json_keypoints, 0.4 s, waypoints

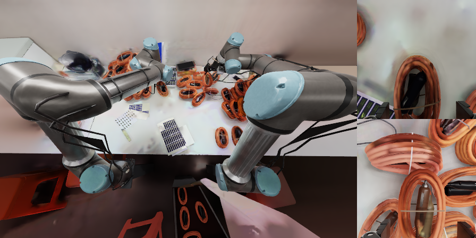R 721 -239 108, 18 16 -97, 6 98 17, 88. L 645 160 92, 0 0 -100, -48 88 0, 88. Camera 74 5 758, 38 1 -93, 1 -100 -1
{"right": {"points": [698.8, -257.5, 224.9, 717.9, -291.5, 99.3, 724.1, -185.7, 117.6]}, "left": {"points": [645.0, 159.8, 212.2, 619.3, 207.4, 92.3, 670.5, 112.8, 92.1]}}

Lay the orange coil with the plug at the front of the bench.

{"right": {"points": [701.6, -255.7, 222.2, 720.6, -289.7, 96.6, 726.7, -183.8, 114.9]}, "left": {"points": [646.5, 157.5, 208.8, 620.7, 204.9, 88.9, 672.0, 110.3, 88.7]}}
